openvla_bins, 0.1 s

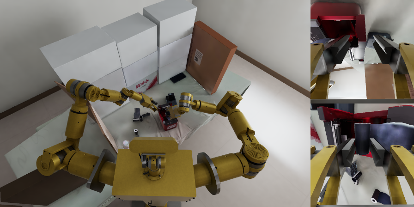R 103 78 1288, -16 12 98, 31 95 -6, 28. L 19 25 1302, 53 26 81, -37 -79 49, 45. Camera 1255, -1 -56 -83

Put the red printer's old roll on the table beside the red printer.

128 128 128 128 128 128 68 124 125 120 128 128 128 127
